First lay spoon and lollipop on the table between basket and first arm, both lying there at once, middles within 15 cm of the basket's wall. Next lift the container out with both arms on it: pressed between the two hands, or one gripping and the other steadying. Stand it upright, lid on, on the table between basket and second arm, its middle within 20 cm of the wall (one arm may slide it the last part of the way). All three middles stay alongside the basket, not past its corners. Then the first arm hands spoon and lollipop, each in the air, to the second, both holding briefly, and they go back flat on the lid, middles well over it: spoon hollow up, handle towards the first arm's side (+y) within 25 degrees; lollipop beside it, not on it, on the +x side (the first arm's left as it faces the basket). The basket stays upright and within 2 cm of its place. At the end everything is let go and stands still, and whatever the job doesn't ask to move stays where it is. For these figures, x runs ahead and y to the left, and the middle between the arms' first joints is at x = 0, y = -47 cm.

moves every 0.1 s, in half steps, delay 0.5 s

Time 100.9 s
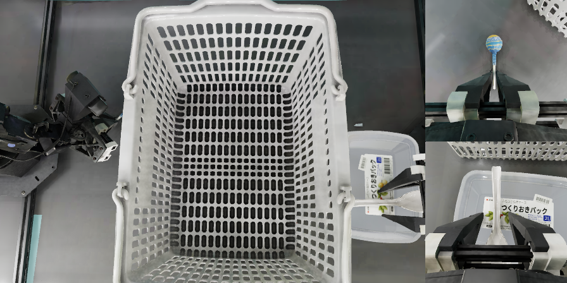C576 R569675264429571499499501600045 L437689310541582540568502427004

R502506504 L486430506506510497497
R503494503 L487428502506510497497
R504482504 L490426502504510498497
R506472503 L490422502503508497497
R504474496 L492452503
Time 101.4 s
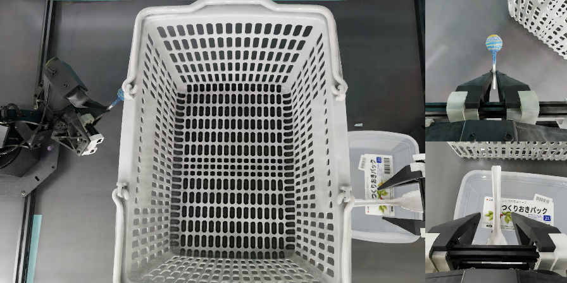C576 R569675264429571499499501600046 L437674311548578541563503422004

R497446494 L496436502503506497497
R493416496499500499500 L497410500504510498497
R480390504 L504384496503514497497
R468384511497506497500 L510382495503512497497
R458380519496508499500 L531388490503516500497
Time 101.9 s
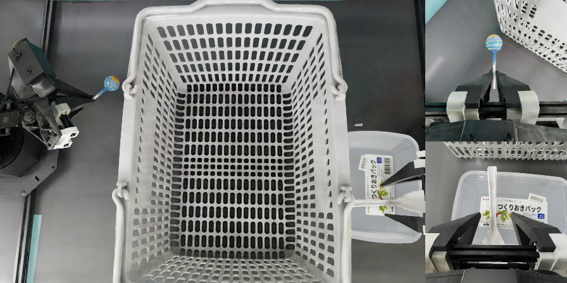C576 R570673265430572501501499600046 L436658310556574537555500417004

R451380523494508500500 L546394483502518504497
R453392522494508503500 L562426483500518508497
R455408519496506504500 L569452482500516511497
R458418513496504504500 L573468483500516511497
R469444507 L549484488500510508497
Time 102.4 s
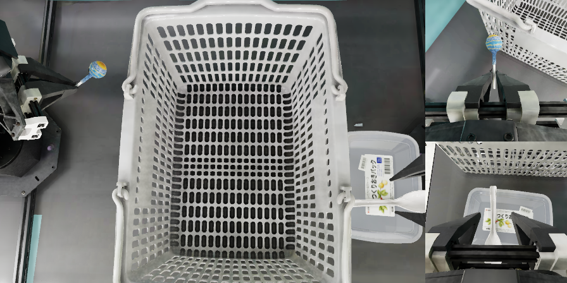C576 R566652266432573502500498600046 L439633307564571530544499410004

R465448509497502503506 L552490491500510508497
R458440510499500504506 L562488489499512510497
R448430518497504506500 L577488487500514511497
R461450513496504504500 L552494494499508507497
R458452513 L553494492499508507497
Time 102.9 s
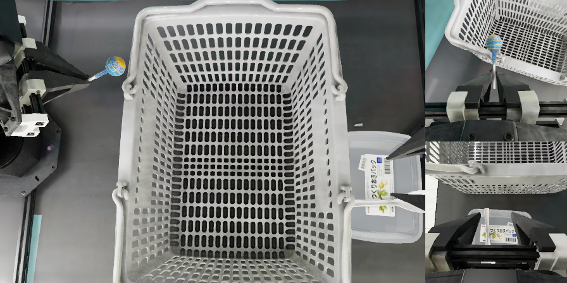C576 R557635272431573504505499600046 L452620302564574521530501405004

R450448513497502503500 L563490488499512507497
R437438524499504504500 L577492484500514508497
R457456515 L551496492499508507497
R454456515 L551498492499510507497
R447452516 L562496489500514506497
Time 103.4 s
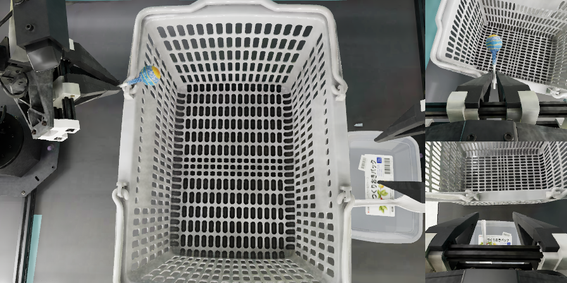C576 R550625274431572504505499600052 L464617298563576514520501402004

R433444525497502506500 L574498484499516507497
R453458519497504506500 L549500491500508506497
R454456515497502506500 L552502491499510504497
R447450516497500506500 L562504486499514504497
R441448522497500506500 L569506484497516506497
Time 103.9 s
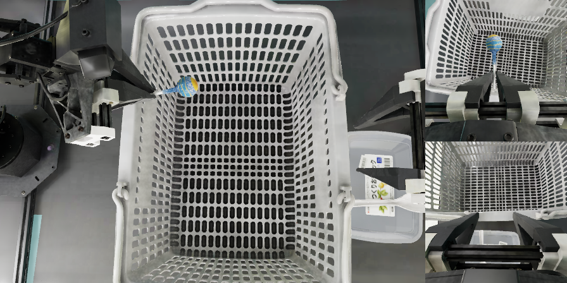C576 R539617278432573505506498600052 L478615294561579507509502400004

R456456522497500506500 L549506491499510504497
R462462514497500506500 L523502499
R465464514497500506500 L506498505
R467464513497498506500 L498498509
R474466514497500506500 L498500509
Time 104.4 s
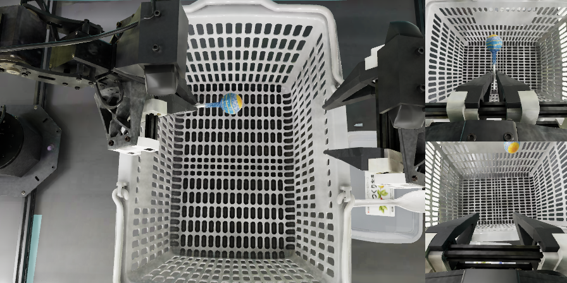C576 R527610283432573506507498600052 L493615289559581499497501400004

R479472511499500507500 L496500507
R483472506499498507500 L498502509
R486474506497498506500 L496500510
R486472506499500507500 L496502507
R485474508499500507500 L496500507
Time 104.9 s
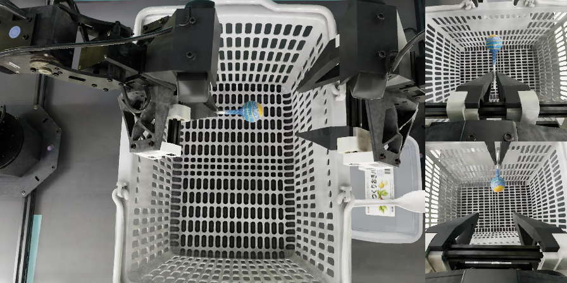C576 R520606287432573506507499600052 L496615288559581498495501400004

R486474506499500507500 L496500507
R493476505499500507500 L495500509
R497478503499500507500 L496500510
R500480500 L496500510
R500480503 L496500507
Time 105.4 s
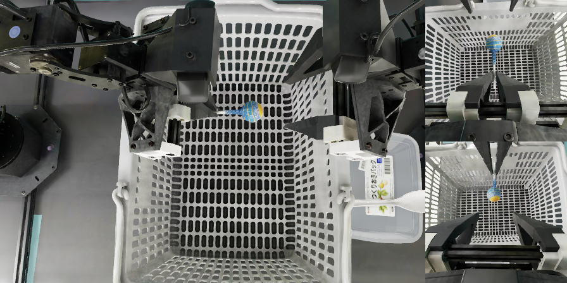C576 R517604288431572505507499600052 L496615288559581498495501400004

R500480500 L496500510
R499480501 L495502509
R500480500 L496500510
R500480500 L498504509
R500480500 L496504507
R500480500 L496500510
R500480500 L496500510
R501480501 L496500507
R501478501500500506500 L496500507
R500480500 L496500510
R500480500499500507500 L496500507
R500480500499500507500 L496502507
R500482500500500506500 L496502510
R501482501 L498502509
R501482499 L496502510
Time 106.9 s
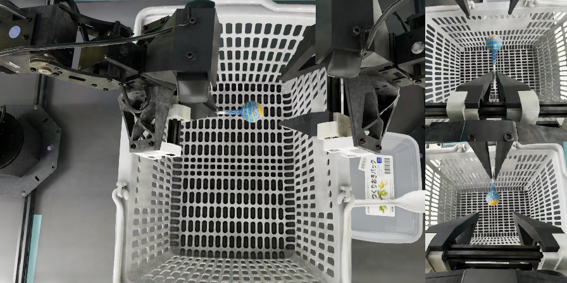C576 R516604289431573505507500600052 L496615288559581498495501400004

R500482500497500506500 L496500510
R501480499499498507500 L498502509
R501480501499500507500 L498502509
R501480501499500507500 L498504509
R501482501499500507500 L496502507
R500478500499500507500 L496500510
R484496499500500506500 L496500510
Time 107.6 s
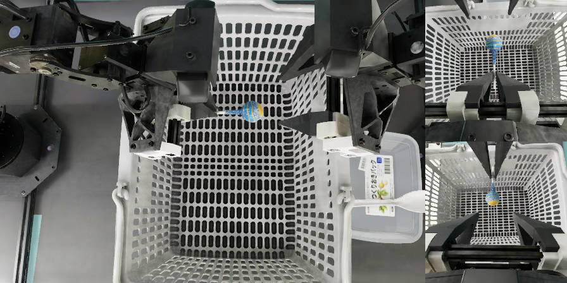C576 R516604289431573505507500600052 L496615288559581498495501400004

R472510498500500506500 L496502507
R473506497499500507500 L497500506
R476510497 L497502506
R479510497 L497500506
R480510498 L497500506
R487504496 L497502506
R490502496 L497502506
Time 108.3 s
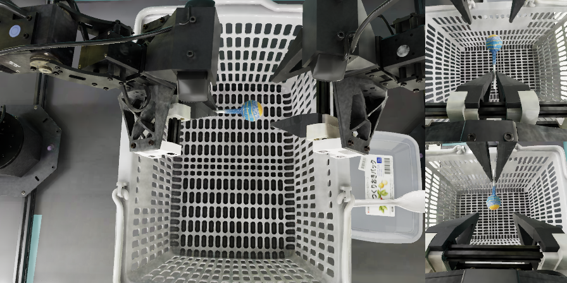C576 R512606289431572505507499600052 L496615288559581498495501400004

R491500498 L499500504
R488502495
R493500496
R491500495499500504494
R491500495499500504494
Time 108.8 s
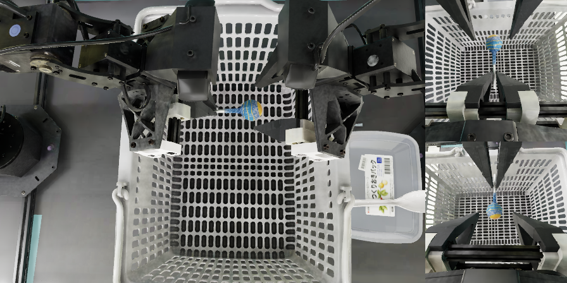C576 R508609289431572505507499600052 L496615289559581498495501400004

R493498493
R498494493499500504460
R501492493499498504460
R501492493499498504468
R501488496499498504477
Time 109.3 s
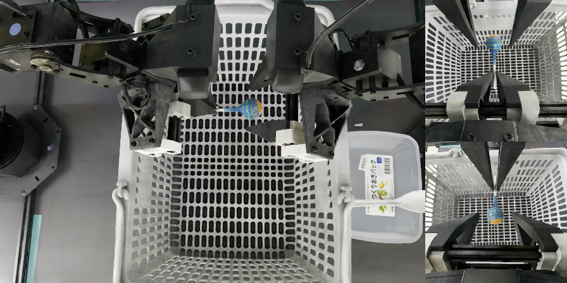C576 R506612289431572505507499600047 L496615289558581498495501400004

R503490494499498504477
R503490494499498504477
R501490496
R501490496
R501490496
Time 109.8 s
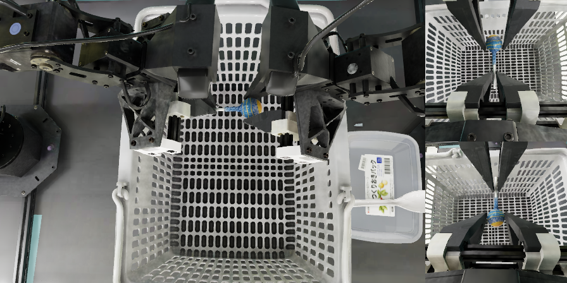C576 R505612289431572505507499600025 L496615289558581498495501400004

R503488497
R501490496
R501490496
R501490496
R503488494
R503488497
R503490497
R501490496
R501490496
R501490496
R501490496
R503488494
R501488496
R501490496
R503490497
R501490496
R503488494
R503488497
R501490496
R503492497
R501490496
R501488496
R503488497 L499500501499500501529
R501488496 L500498500500500500529
R501488496 L499498501500500500521
R503488497
R501488496
R501488496
R501488496
R501490496
R501488496
R503488497 L482476502
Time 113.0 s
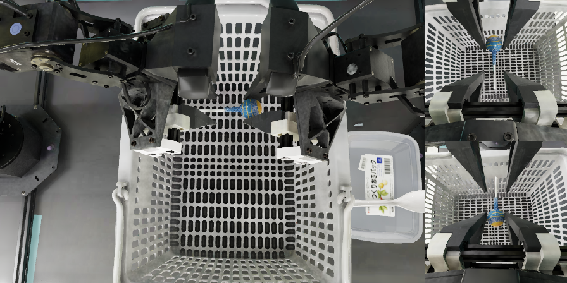C576 R505612288431572505507499600025 L496615289558581498495501400031

R503488497 L465452503
R501488496 L469450501
R532488497499498504490 L459456503500500497506
R562490495499496501490 L446468502500500497506
R575484496497494503490 L441474502
R580484495499494504490 L438498503
R583494495500494503490 L438522500
R589494498499494504490 L435532500500500506500
R562492497499496504490 L459526500
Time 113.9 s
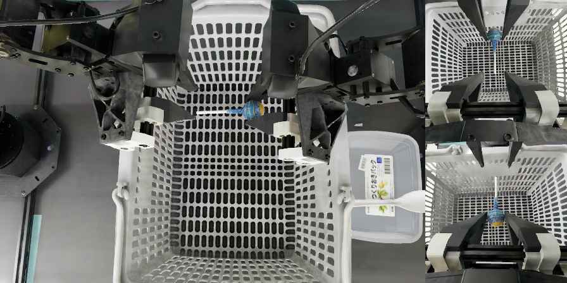C576 R509614288432573505506499600025 L487607289559581498495501400037

R562498497497498503490 L483518498
R569504496497496503490 L499516499
R585504497499494504490 L504514498
R558502499 L504514498
R558506499 L504512498
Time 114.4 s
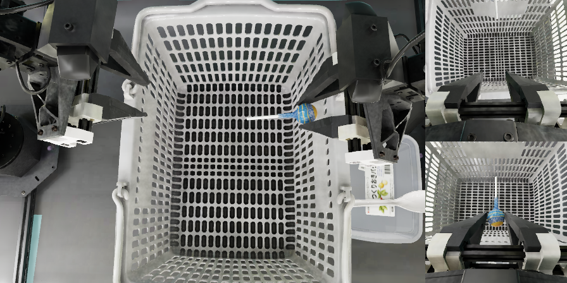C576 R525613287432573501501499600025 L473607290559580498495501400037

R565510497497496503490 L504512498
R580514495499494504490 L504512498
R555510496 L504512498
R555514496 L504510498
R564524496499496501490 L504512498
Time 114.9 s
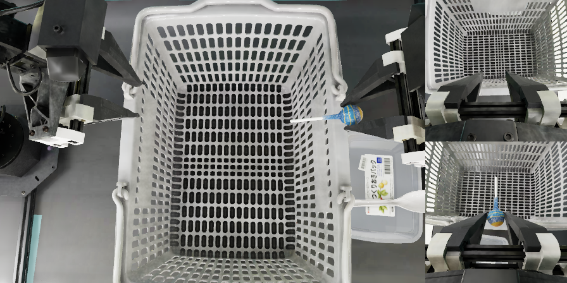C576 R539615287431573500499499600025 L472607290559581498495501400037

R575528496499494501490 L506510497
R551520495 L507508498
R544532494 L504508498
R548546492497496497490 L506508497
R556556492498494496490 L506508497
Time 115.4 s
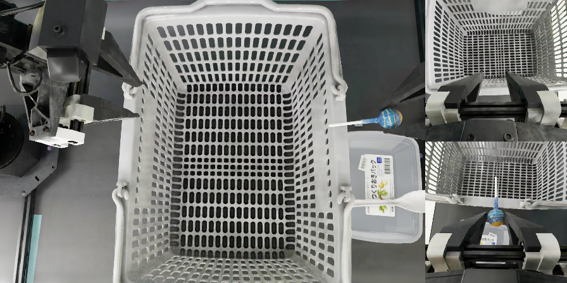C576 R554618286430572497495499600025 L472608290559581498495501400037

R535538497 L504508496
R521548495498498496490 L506508497
R515566495497498494490 L506508497
R517580494498496493490 L506510497
R508556497497498494490 L506508497
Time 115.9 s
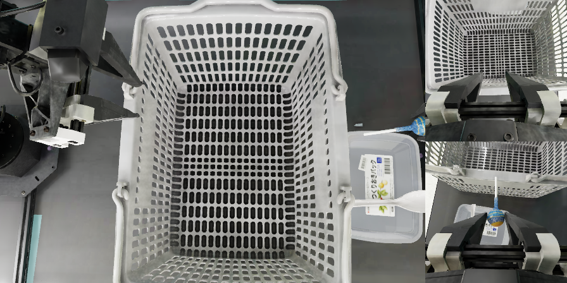C576 R566626285431572495492499600025 L472608290559581498495501400037

R506556497498498496490 L504508498
R504566496498498496490 L506508497
R507580495500496494490 L506508497
R504556496 L506506497
R505556494498496496490 L506508497
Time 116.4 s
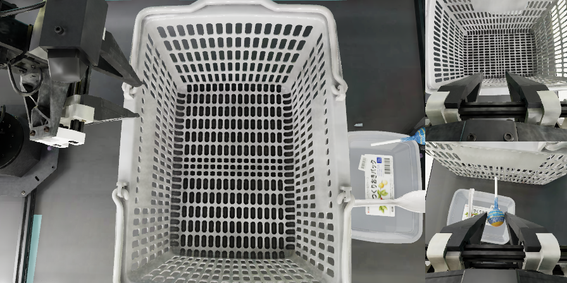C576 R571639285435575494490500599025 L472608290559581498495501400037

R505566494498498496490 L504508498
R507578495498498496490 L506508497
R504552496 L506508497
R504544496499498499490 L506508497
R504544496499498499490 L504508498
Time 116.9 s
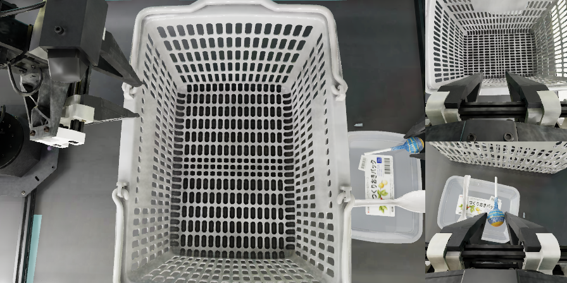C576 R573652285438578493488500599025 L472608290559581498495501400037

R504544496 L506510497
R503532497499498499490 L506508497
R501526496 L506508497
R500524497 L506508497
R499522499 L504508496
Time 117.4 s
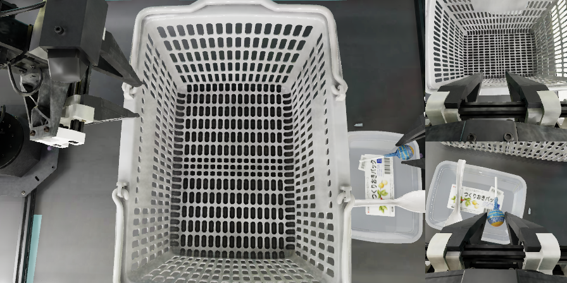C576 R575665284441580493487500599025 L472608290559581498495501400037

R500520497 L506508497
R500518497 L506508497
R503520497 L506508497
R503524497 L506508497
R503526497 L506508497
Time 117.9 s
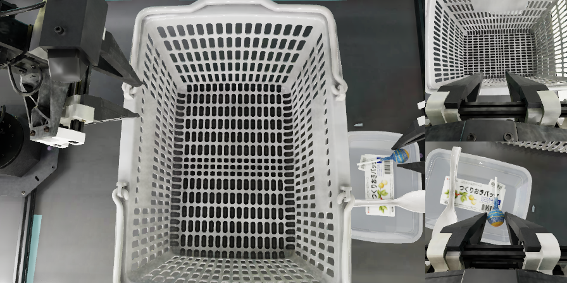C576 R576671284441580492486499599025 L472608290559581498495501400037

R503520497 L506508497
R503514497 L506508497
R503510497 L504508498
R503510497 L503504497
R503510497 L503504497
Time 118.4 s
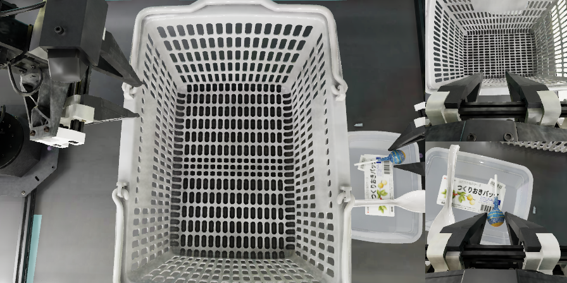C576 R575673284440580493487499599025 L472608290559581498495501400037

R503510497 L504506498
R503510497 L504506498
R503510497 L504506498
R503510497 L503506497
R503508497 L504504498
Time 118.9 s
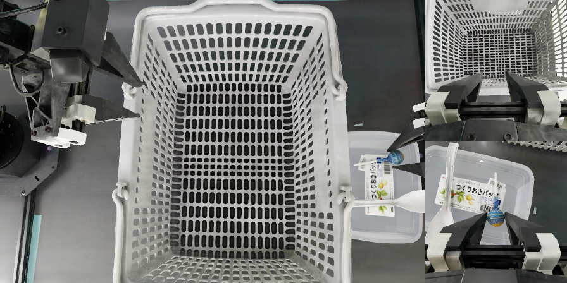C576 R575674284440579492486499599025 L473608290559581498495501400037

R503510497 L503506497
R503510497 L503506497
R503510497 L503506497
R503508497 L504506498
R503510497 L503504497
R503510497 L503504497
R503510497 L503506497
R503508497 L503504497
R503508497 L503504497
R503510497 L503504497
R503508497 L504504498
R503510497 L503504497
R503508497 L504506498
R503508497 L503504497
R503508497 L504504496
R504510496 L504506498
R504510496498500496527 L503506497
R503508497498500496527 L503504497
R501506496498498496522 L503504497
R500506497 L503504497
R500504497 L503504497
L503504497
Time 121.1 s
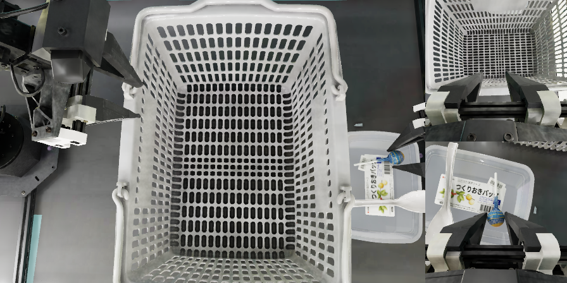C576 R575674284440580493487499599028 L473608290558581498495501400037

L503504497
R501482499 L504504498
R503462497 L503506497
R504420498 L504506498
R506388500 L503504497
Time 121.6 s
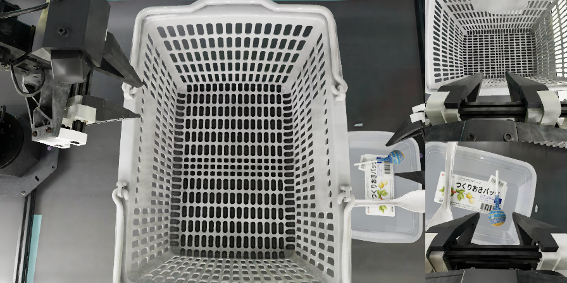C576 R576675284441581492486499599050 L473608290558581498495501400037

R508366500 L503504497
R510360501 L503504497
R506404500 L503506497
R501454499 L503506497
R497482497 L504506498
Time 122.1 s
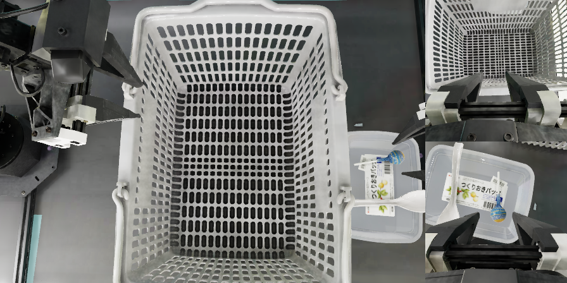C576 R577665284443582491485500599050 L473608290558581498495501400037

R496490496 L503504497
R496492496 L503506497
R496492499 L503506497
R496492499 L503504497
R496490499 L503504497
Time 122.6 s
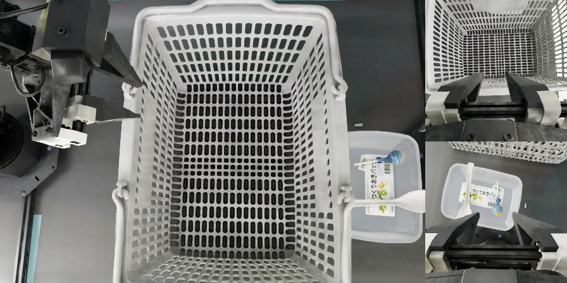C576 R579649284442581492487500599050 L473608290558581498495501400037

R496492499 L503506497
R496492499 L503506500
R496492499 L503504497
R496492499 L503504497
R493490499 L504504498
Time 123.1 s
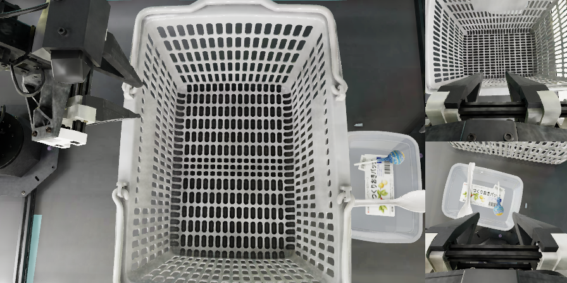C576 R579649284442581492486500599050 L473608290558581498495501400037

R494492497 L503504497
R494492497 L503504497
R496492499 L503504497
R496492499 L503504497
R496492499 L506504497
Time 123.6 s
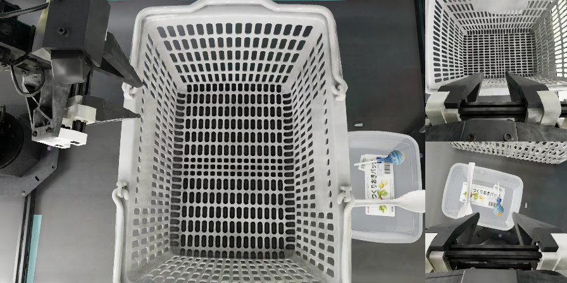C576 R579649284443581492486500599050 L473608290558581498495501400037

R494492500 L503504497
R496492499 L503502497
R496492499 L504504498
R496492499 L503504497
R494490497 L503506497
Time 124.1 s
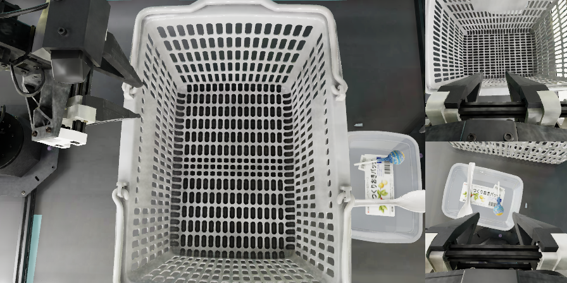C576 R579649284443581492486500599050 L473608290558581498495501400037

R496492499 L503506497
R496492499 L503504497
R494492497 L503504497
R496492499 L503504497
R493490499 L503506497
R494492497 L503504497
R496492499 L503504497
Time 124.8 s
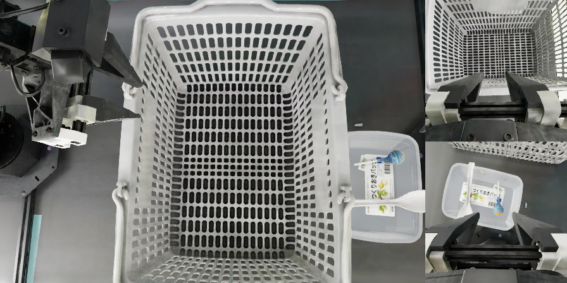C576 R579649284443581492486500599050 L473608290558581498495501400037

R496492499
R496492499
R496492499
R496492499
R494490500
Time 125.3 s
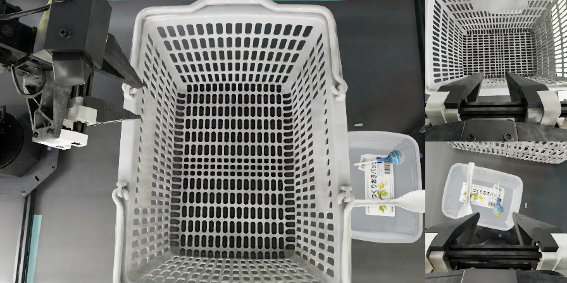C576 R579649284443581492486500599050 L473608289558581498495501400037

R494492497
R496492499
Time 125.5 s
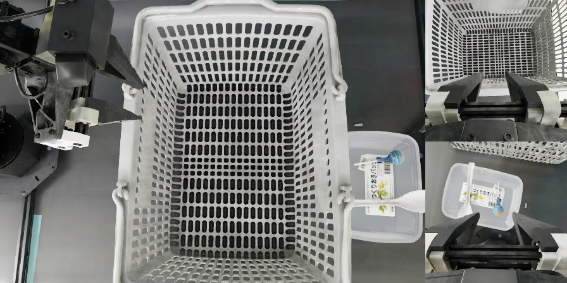C576 R579649284443581492486500599050 L473609289558581498495501400037

done
